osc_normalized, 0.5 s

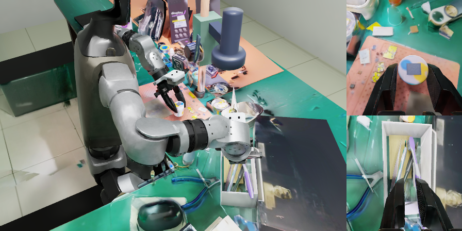R 246 -261 103, 32 33 -89, 89 -42 17, 13. L 198 28 54, 32 -62 -71, -89 -46 0, 33. Camera -66 -723 731, 23 71 -67, 95 -32 -2

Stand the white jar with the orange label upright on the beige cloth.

[0.000, 0.000, 0.000, 0.000, 0.000, 0.000, 0.69, -0.134, 0.132, -0.009, -0.004, 0.007, -0.142, 0.35]
